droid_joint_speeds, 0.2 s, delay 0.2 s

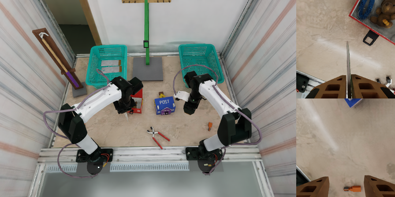R joints 17 85 68 -76 -4 -46, 225 -231 124, -7 4 -100, 88 -46 -8, 38. L joints -44 93 81 -82 -5 -68, 209 129 145, 2 11 -99, 42 -90 -9, 3. Camera -172 -3 950, 49 0 -87, -1 -100 -1

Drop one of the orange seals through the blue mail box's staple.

[-0.22, 0.12, -0.05, -0.05, 0.05, 0.48, 0.59, 0.02, 0.00, 0.00, 0.00, 0.02, 1.97, 1.00]
